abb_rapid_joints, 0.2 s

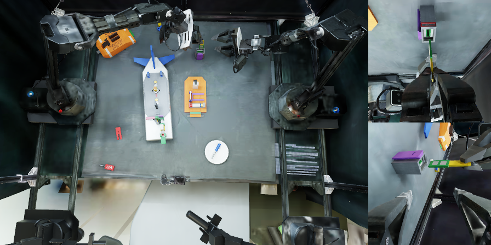R joints -60 15 52 -59 -57 -61, 255 -138 87, 15 92 -35, 19 32 93, 60. L joints 30 29 -11 -21 44 -139, 241 -72 129, 1 -55 -84, 100 0 1, 2. Camera -248 -16 963, 18 0 -98, 3 -100 0
T_ROB_R: MoveAbsJ [-59.9,15.2,51.6,-59.1,-56.6,-61.2], vmax, fine, tool0;
T_ROB_R: g_MoveTo 60.0;
T_ROB_L: MoveAbsJ [29.7,28.8,-10.8,-21.3,43.8,-139.2], vmax, fine, tool0;
T_ROB_L: g_MoveTo 2.3;

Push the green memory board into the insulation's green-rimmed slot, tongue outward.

T_ROB_L: MoveAbsJ [29.7,28.8,-9.8,-21.7,43.0,-138.5], vmax, fine, tool0;
T_ROB_L: g_MoveTo 0.0;
